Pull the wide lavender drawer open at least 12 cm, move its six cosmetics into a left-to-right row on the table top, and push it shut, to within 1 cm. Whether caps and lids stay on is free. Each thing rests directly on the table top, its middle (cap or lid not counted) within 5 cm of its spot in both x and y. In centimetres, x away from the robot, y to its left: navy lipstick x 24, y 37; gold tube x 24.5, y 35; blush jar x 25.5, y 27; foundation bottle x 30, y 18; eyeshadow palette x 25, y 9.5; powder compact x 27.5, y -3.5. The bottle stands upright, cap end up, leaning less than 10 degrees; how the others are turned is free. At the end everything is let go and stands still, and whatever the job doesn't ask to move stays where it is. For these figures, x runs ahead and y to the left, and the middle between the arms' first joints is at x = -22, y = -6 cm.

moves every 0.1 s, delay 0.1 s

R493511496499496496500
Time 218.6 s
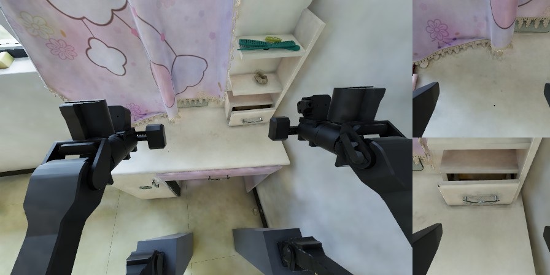C558 R565592323495563577600501506087 L449591313492563578600501510086

R486522491497492492500
R478534486496488489492
R476537484496486487492
R471545482496482483492
R468550480496479481500
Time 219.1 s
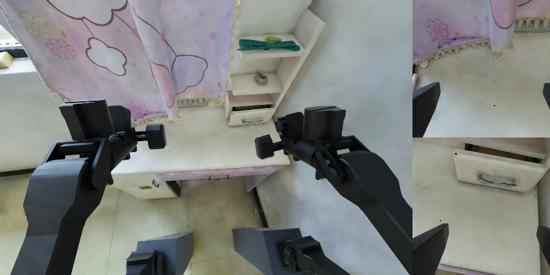C558 R555609316491570571595483528074 L449591313492563578600501510086

R466553479496478480491
R466554478496477480500
R466553478498476480492
R467553478498475480500
R466552479499474480491
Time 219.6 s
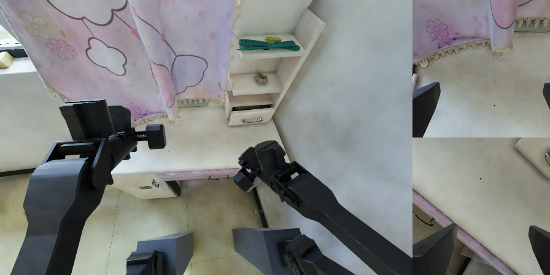C558 R538635304488577563564458564057 L449591313492563578600501510086

R466552479500474480500
R467552479501475480492
R467550479502475480500
R473542482502479484495
R478534486502482487500
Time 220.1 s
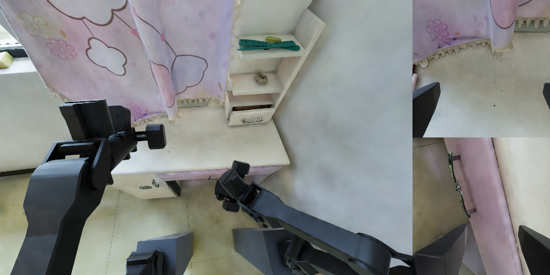C558 R524658295487580559519444581045 L449591313492563578600501510086

R482528489502486489495
R484524490502488490500
R491514495501494495500
R497504499
hold
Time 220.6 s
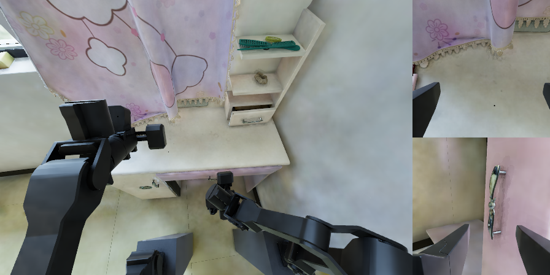C558 R518669290487580558494441580040 L449591313492563578600501510086

hold
hold
R500507506500500500495
R500514513500500500495
R501525522500500500492
R500531528500499500495
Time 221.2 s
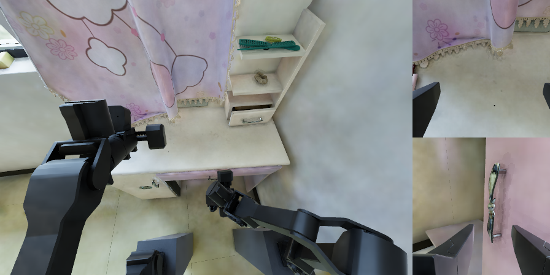C558 R518673293488581558494441581032 L449591313492563578600501510086

R499529526500500500494
R496526522
R497518514
R498513510
R499506504500499500492
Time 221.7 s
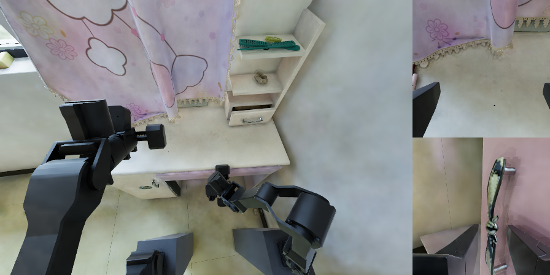C558 R517685303487581558494442581024 L449591313492563578600501510086

R500501501500500500495
R500500500500500500492
R499499501501500500493
R500500500500500500494
R500493503502501501495
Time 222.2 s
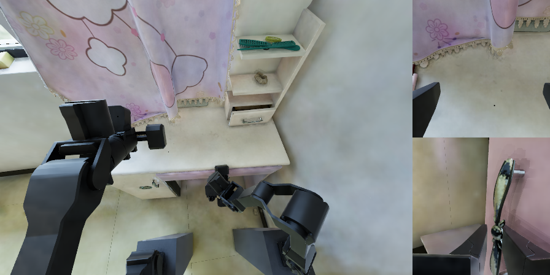C558 R517687303487581557493442581010 L449591313492563578600501510086

R501496501501500500495
R501498500501500500495
R501498501501501500506
hold
R500498502
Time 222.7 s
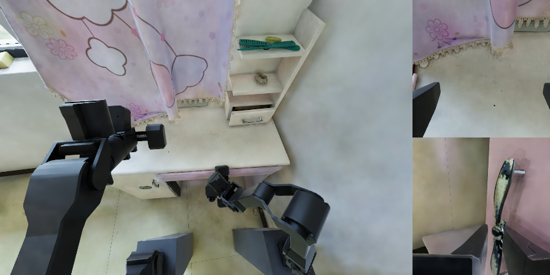C558 R517687302487582556493443582009 L449591313492563578600501510086

R500498502
R500498502
R500499501
R500499501
R500499501
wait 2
R500500494499500499500
R500500489498501499500
R502501478496501498500
R502501470494501498500
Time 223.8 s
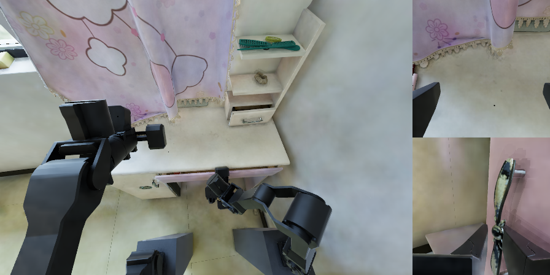C558 R517687299488583555493444583009 L449591313492563578600500510086

R503501463493502497500
R504502459493502496500
R503501457493502497500
R504501455492502497500
R504501454493501498500
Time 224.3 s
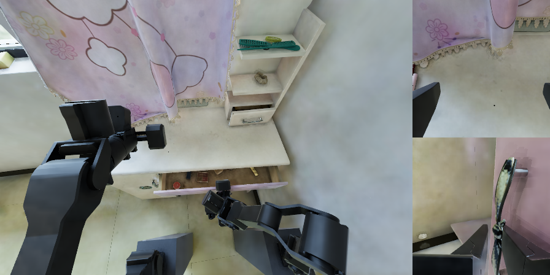C558 R519687281495589546493454589009 L449591313492563578600500510086

R504501454495500498500
R500500500500500500500
R500500500
R502503499
R502503498
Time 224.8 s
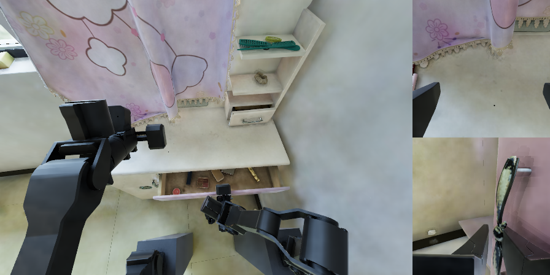C558 R519688278496590544494456590008 L449591313492563578600500510086

R502503498
R502504497
R502502493
R502500488
R503499481
R502498478
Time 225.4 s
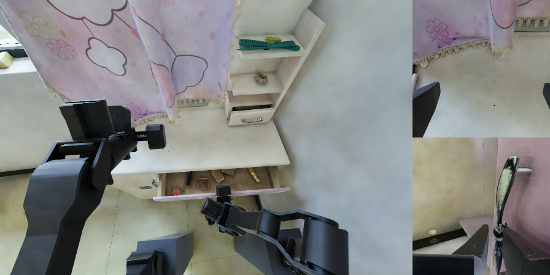C558 R519688276497590543493457590008 L449591313492563578600500510086

R503499474498499500500
R503499472
R500500500
R500500500500500500500
R502505501
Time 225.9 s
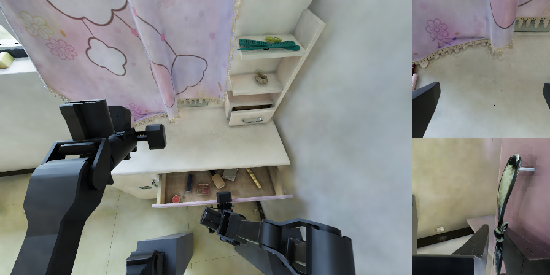C558 R520688270497591541492459591008 L449591313492563578600500510086

R502503508
R502503506
R501502500
R501502497
R502503497
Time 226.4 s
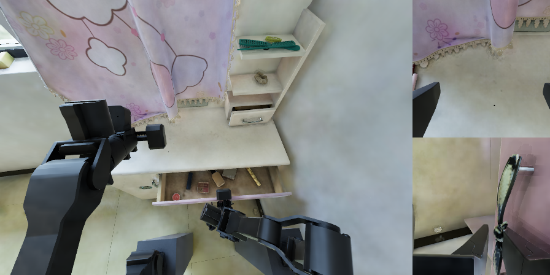C558 R520688273498591542492458591008 L449591313492563578600500510086

R502503498499500499514
R502503498499500499505
R501502498
R500500499499499500495
R501501498
hold
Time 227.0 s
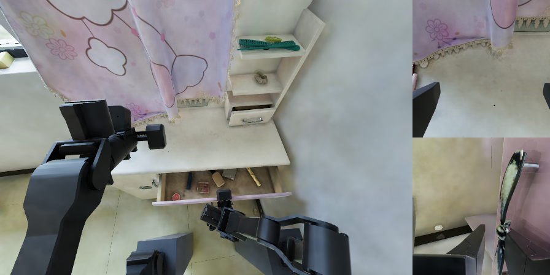C558 R520689272499591541492459591014 L449591313492563578600500510086

hold
hold
R500497498
R500495497
R499494496501501501500
R499495496502501501500
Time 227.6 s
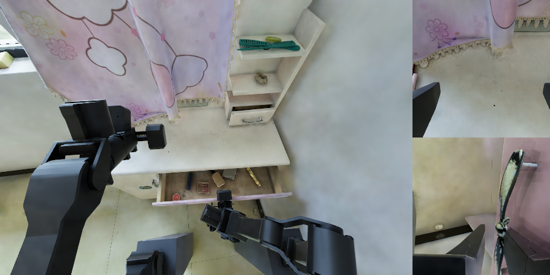C558 R521687271499591541491459591014 L449591313492563578600500510086

R500498492
R500499489
R500500486499500501500
R501500485
R501500487499500500500
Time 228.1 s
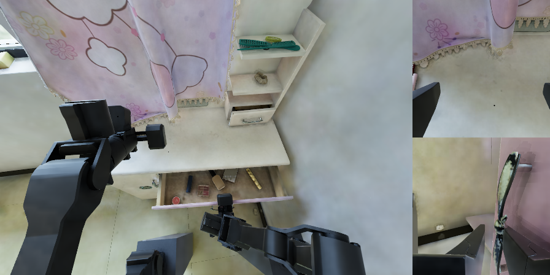C558 R521686267498590543492457590014 L449591313492563578600500510086

R501500487
R501499486498500500500
R501500486
R501500490
R501500491
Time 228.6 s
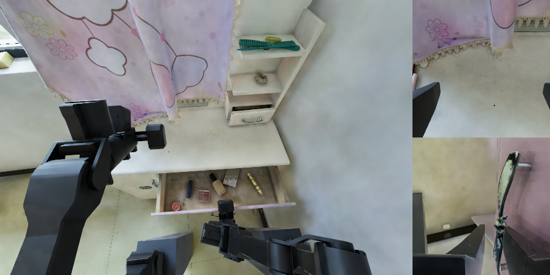C558 R521686261498591541492459591014 L449591313492563578600500510086

R500500490
R500500490499500500500
R500500491
R500500493
R500500493499501500500
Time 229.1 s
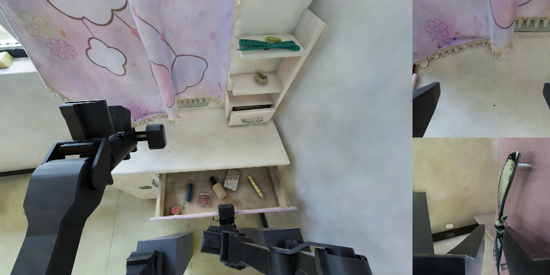C558 R521686257498591541492459591014 L449591313492563578600500510086

R500500494
R498499494
R500500494
R500500495
R499499495499500501500
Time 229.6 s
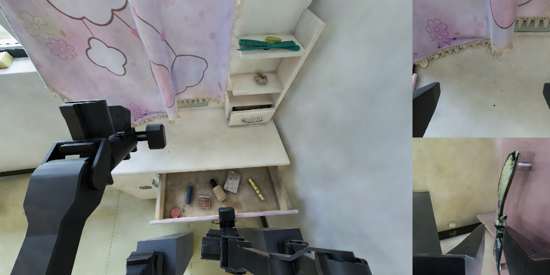C558 R522686254499591541493460591014 L449591313492563578600500510086

R500500496
R500500495
R500500495
R500500495
R500500495
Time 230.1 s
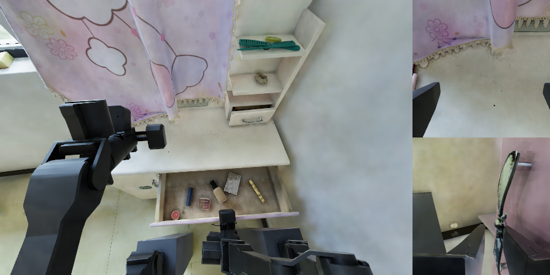C558 R522686252498592540493460591014 L449591313492563578600500510086

R500500496
R500500496499500500495
R500500496499500500495
R499499497500500500495
R500500498500500500495
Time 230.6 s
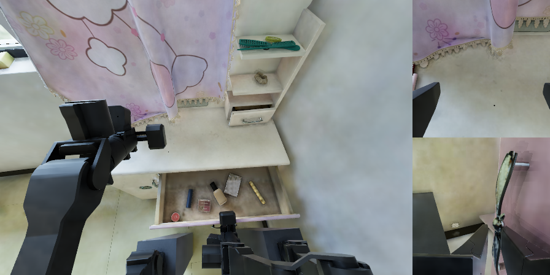C558 R522686250498592540493460591008 L449591313492563578600500510086

R499500499499500500495
R499500499500500500506
hold
hold
hold
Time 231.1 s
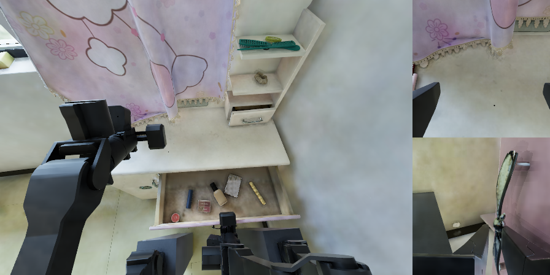C558 R522686250499592540493460591008 L449591313492563578600500510086

hold
L504510496
L508521493500502500500
L515541485494503498491
L519552480489503496491
L523561476484503495488
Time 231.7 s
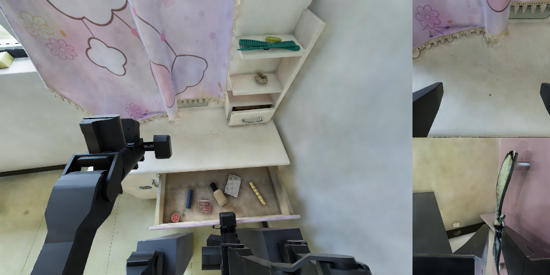C558 R522686250499592540493460591008 L453603309496567575600500506077

L523562474481502495500
L525563473479502496488
L524564474479502497500
L524563474479503499489
L524563474479503500500
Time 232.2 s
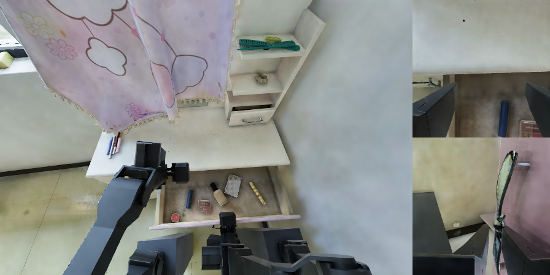C558 R522686250499592540493460591008 L465633295503588548600495503057

L524562474481505502492
L525563474482506503500
L523557477486507503495
L520551480489507503500
L514537485493505503500
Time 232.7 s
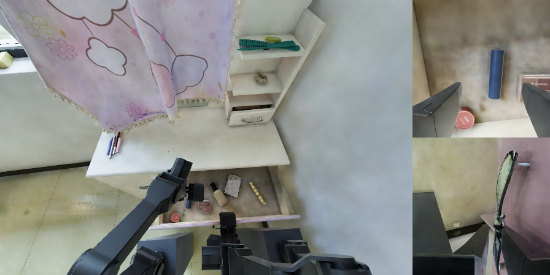C558 R522686250499592540493460591008 L477665281502598518600499494047

L509525490495504502500
L504511496
L501504499
hold
hold
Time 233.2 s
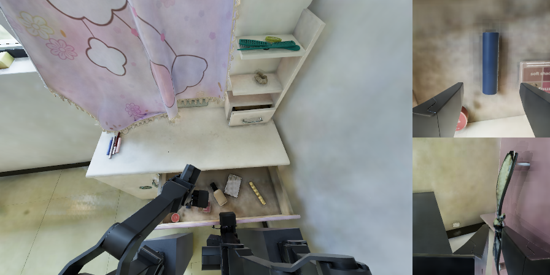C558 R522686250499592540493460591008 L479671278500599514600501490047

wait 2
L501509501
L502518502
L502530504
L503538506
L502536504
L501531503
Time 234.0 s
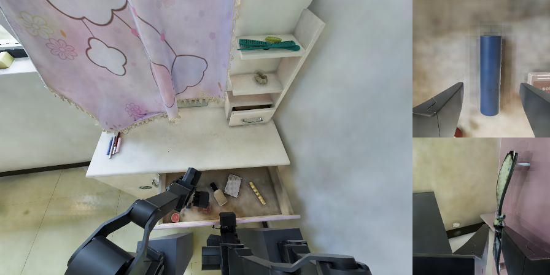C558 R522686250499592540493460591008 L480685280501599514600501490047

L501522502
L500515502
L500507502501500500491
L500503501501500500491
L500500500500500500460
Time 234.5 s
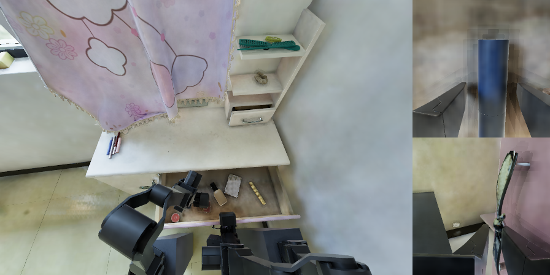C558 R522686250499592540493460591008 L480692280501599514600501490033

L500498500500500500467
L500499500500500500475
L500499500500500500483
L500500501500500500483
L500499501500500500483
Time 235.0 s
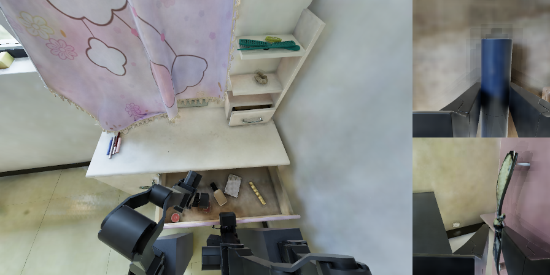C558 R522686250499592540493460591008 L480692280501599514600501490018

L500487500
L500476498
L486461500504494499490
L472451502507489498490
L458448507510484497490
L451449509511481497490
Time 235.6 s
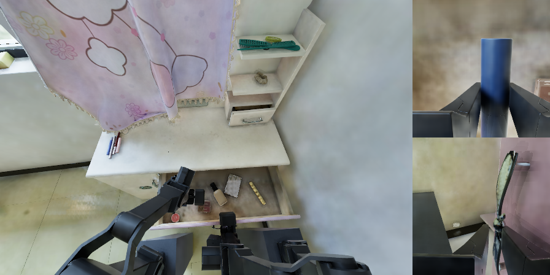C558 R522686250499592540493460591008 L471673281501598522600498503018

L446455517511482499490
L445460522509485502490
L443469531506493504490
L443477537503499505490
L444484542501506506490
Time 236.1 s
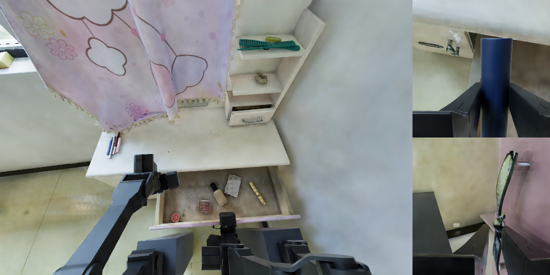C558 R522686250499592540493460591008 L447656293494594534597498523018

L445488545499509506490
L445492546497511506490
L446494546496511504490
L449497547493508501490
L449499547490504498490
